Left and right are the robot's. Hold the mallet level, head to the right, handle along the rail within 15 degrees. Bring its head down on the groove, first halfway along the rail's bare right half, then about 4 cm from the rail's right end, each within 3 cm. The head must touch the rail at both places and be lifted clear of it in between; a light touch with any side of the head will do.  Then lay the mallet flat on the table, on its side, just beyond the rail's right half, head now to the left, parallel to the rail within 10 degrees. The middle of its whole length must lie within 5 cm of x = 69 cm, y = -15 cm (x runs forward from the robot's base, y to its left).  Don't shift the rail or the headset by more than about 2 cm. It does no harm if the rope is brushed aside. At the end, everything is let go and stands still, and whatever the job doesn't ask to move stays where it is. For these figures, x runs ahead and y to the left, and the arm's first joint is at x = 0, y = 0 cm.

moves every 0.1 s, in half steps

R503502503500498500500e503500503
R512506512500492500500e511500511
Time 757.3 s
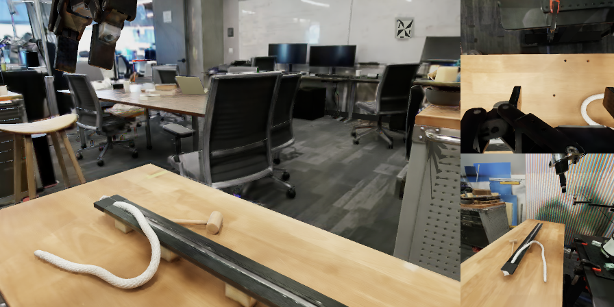C517 R457505335484595473427508568084e375416282

R525512528500480500500e524500525
R543522549503468501500e538502543
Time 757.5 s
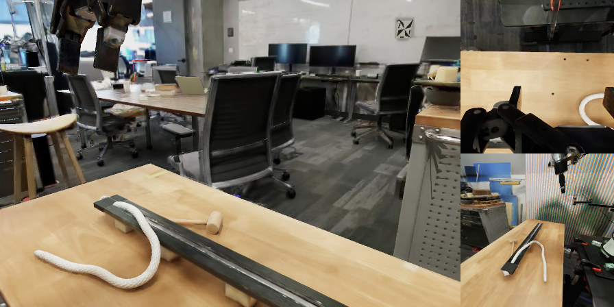C517 R458506337486595473424507565084e376416283

R560530570501454502500e556506561
R576540587501442502500e572510578
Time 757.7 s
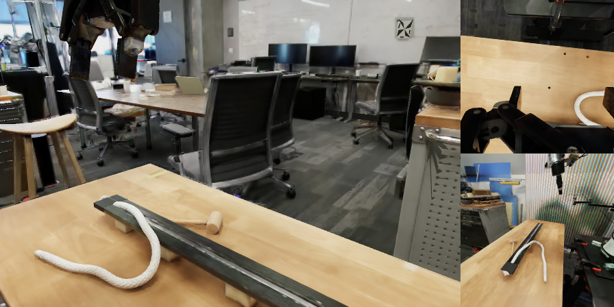C517 R461508342489596473418506556084e379416286

R587554607500432504500e588518593
R592568624501424506500e599528604
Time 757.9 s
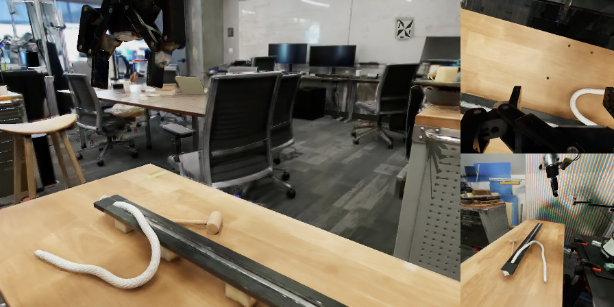C517 R466512350493596472409505542084e383417292

R594584638500416511500e607540613
R593600652501410513500e614552619
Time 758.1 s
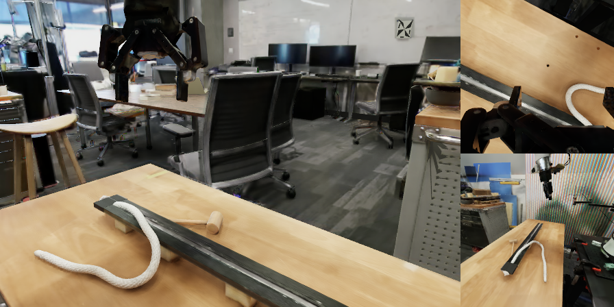C517 R471519359497596472402503522084e390419299

R587616663504404514500e617566622
R578630673504400516500e615580621
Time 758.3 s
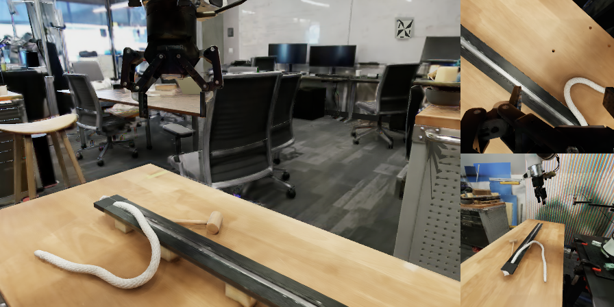C517 R476527371501596473400500498084e397423307

R565642679507396517500e612594620
R555652679507396517500e608608615
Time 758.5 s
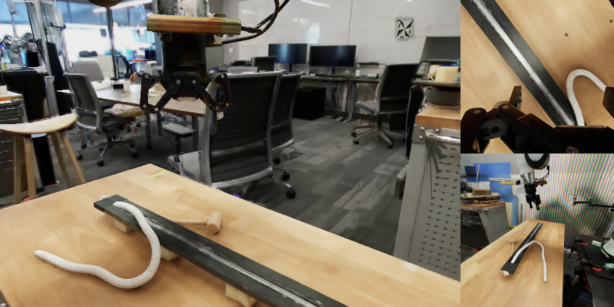C517 R479538384503597476404496472084e404428315

R542658676510398518500e602618607
R529662670512400517500e594626599
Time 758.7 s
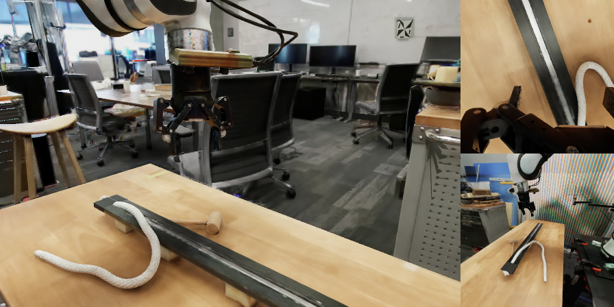C517 R480550396505598479415493448084e411436322

R518662664514406518500e584632590
R509658653515410515500e575634579
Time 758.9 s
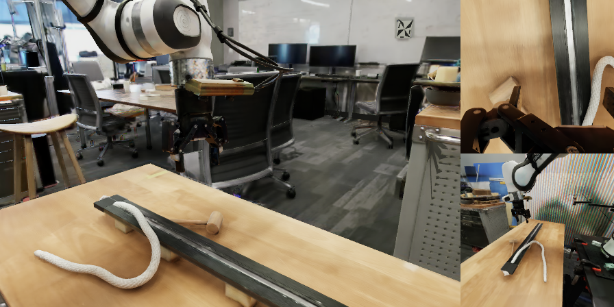C517 R480562407505599484430492429084e416444329

R503652640517418514500e565634570
R497640625516424513500e556630559
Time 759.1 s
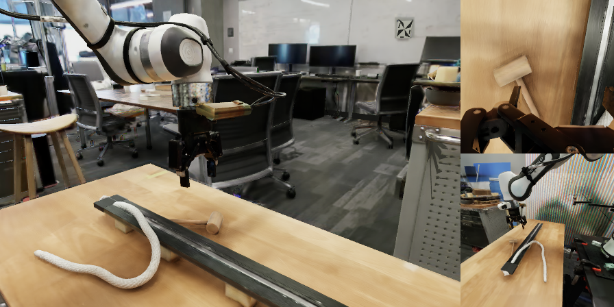C517 R478574417504599489446493416084e420453333

R494628609515434511500e545622548
R494610594517442508500e536610539
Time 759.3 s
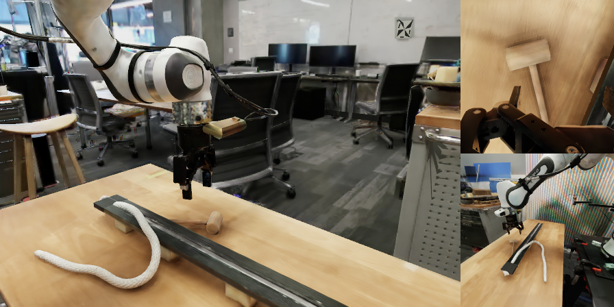C517 R476583424502600493461494408084e423460337

R496590578514452507500e529594531
R500568561513462505500e522576521
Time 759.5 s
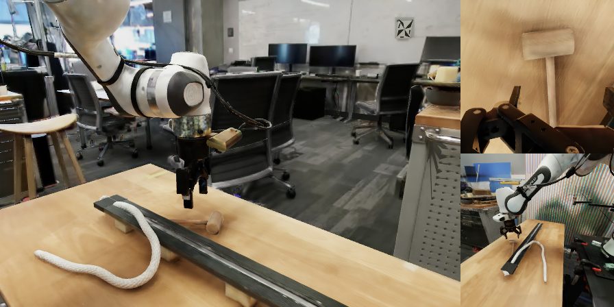C517 R475590429500600497472497404084e425466339

R505544543510474502500e515556515
R511524530506484499500e510536509
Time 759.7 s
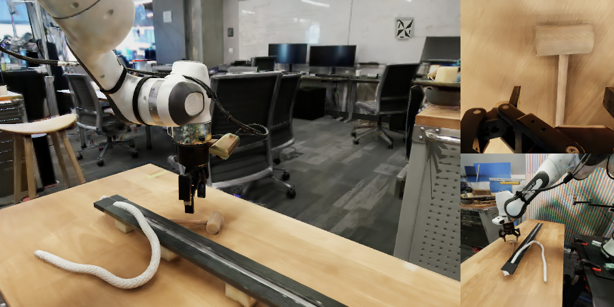C517 R474594431500600499478499403084e426470340

R512508519504490498500
R510502513502494499500
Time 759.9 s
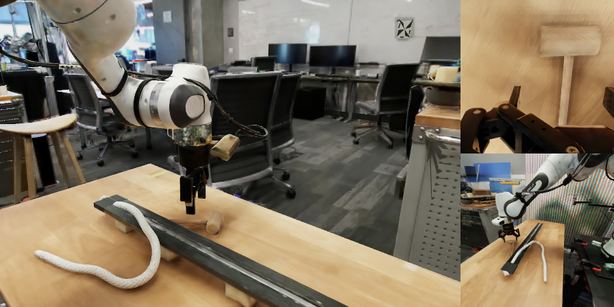C517 R474594432500600499479499402084e426471341

R509500511
R508500508
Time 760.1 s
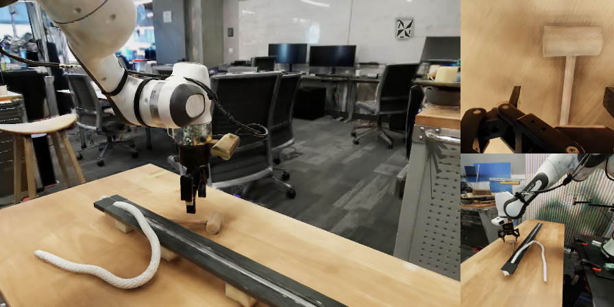C517 R475594433500600500480500402084e426471341

R507502506
R506504504
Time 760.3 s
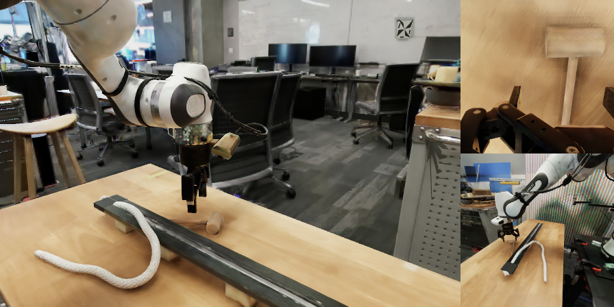C517 R475594434500600500481500402084e426472341

R504504500
hold
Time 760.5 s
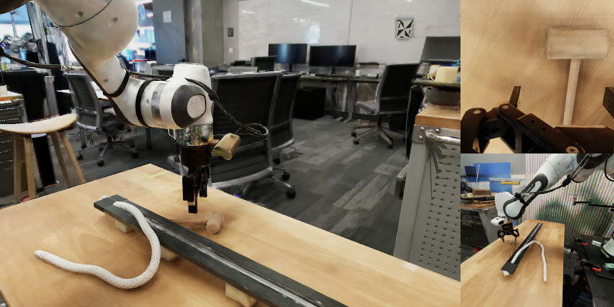C517 R476595434500600500481500402084e426472341

hold
R498498496
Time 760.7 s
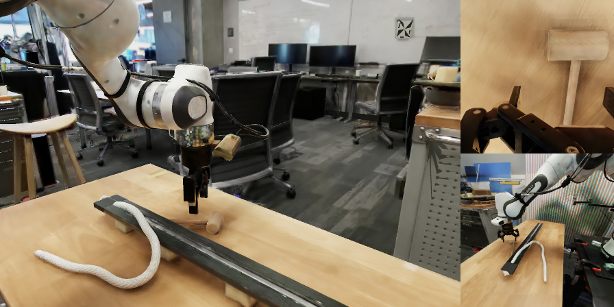C517 R476595434500600500481500402084e427473341

R497496499
R497496499
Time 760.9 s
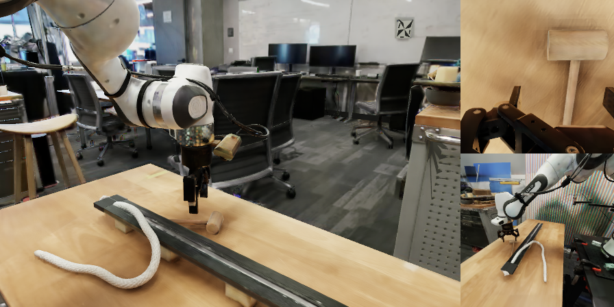C517 R476595434500600500481500402084e427473341

hold
hold
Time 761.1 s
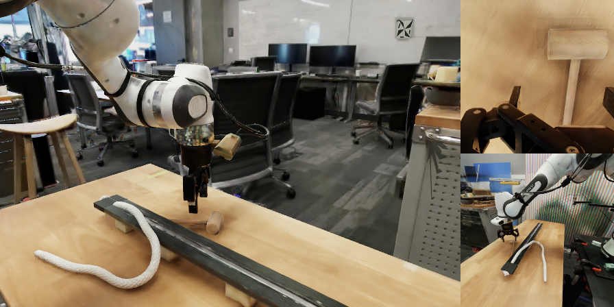C517 R476595434500600500481500402084e427473341

hold
R483504486500502500460
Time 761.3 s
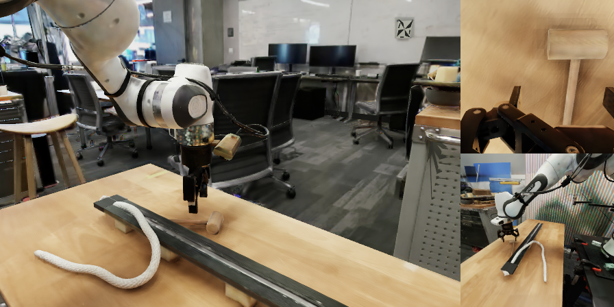C517 R476595434500600500481500402082e427473341

R467508475500504500460
R463520470500504500463
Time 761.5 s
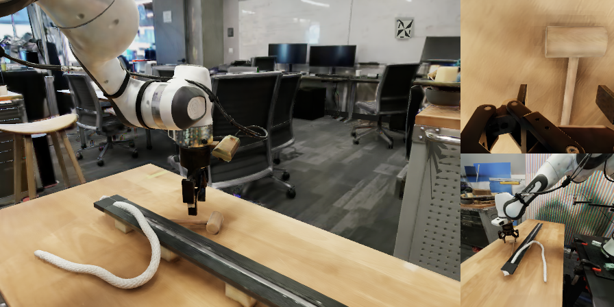C517 R474596433499600499481499402067e427473341

R464528472502506499472
R475528476501506497481
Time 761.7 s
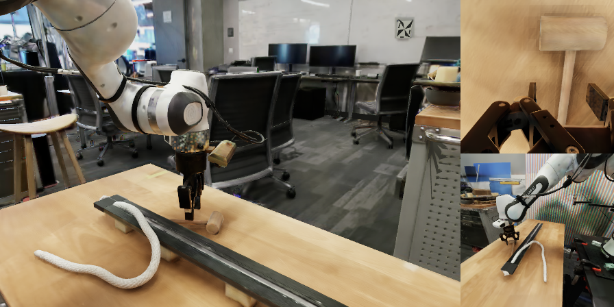C517 R471599432498600499482499402050e427472341

R486526482501506497490
R495524487503506497500
